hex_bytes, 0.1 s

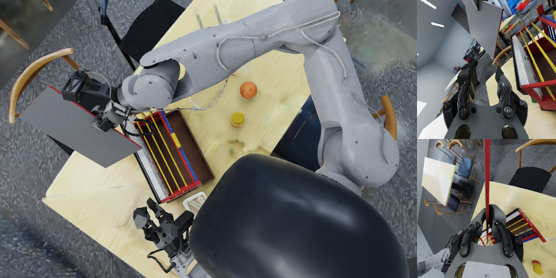R -277 789 169, -73 64 -24, 14 48 86, 5. L -172 898 -36, -64 -8 77, 51 70 49, 36. Camera 1179, 0 99 16, 100 0 0

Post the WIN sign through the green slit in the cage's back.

80D81A8167EC7F88EFFFF8597F089E80E85F7F4B35
